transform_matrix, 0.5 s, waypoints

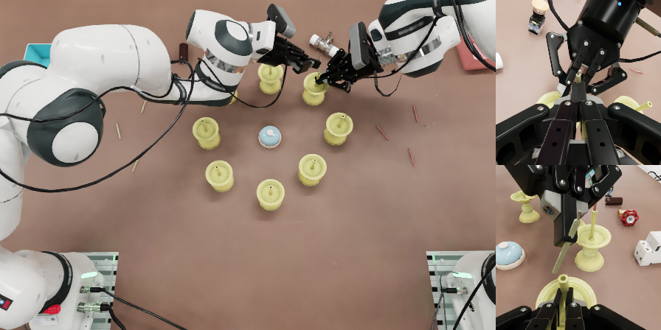R 544 -148 94, 1 79 -61, 100 -1 0, 8. L 547 -124 169, 2 -86 -51, -89 -25 39, 3. Camera -36 21 1051, 32 4 -95, 0 -100 -4
right matrix: 0.004 1.000 0.012 0.544 0.614 -0.012 0.789 -0.148 0.790 0.004 -0.614 0.094; gripper: 0.008
left matrix: 0.462 -0.887 0.020 0.547 -0.442 -0.250 -0.861 -0.124 0.769 0.389 -0.508 0.169; gripper: 0.003

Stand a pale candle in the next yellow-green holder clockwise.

right matrix: 0.007 1.000 0.009 0.544 0.616 -0.012 0.788 -0.148 0.788 0.000 -0.616 0.091; gripper: 0.000
left matrix: 0.460 -0.888 0.025 0.549 -0.455 -0.259 -0.852 -0.124 0.763 0.380 -0.523 0.165; gripper: 0.000
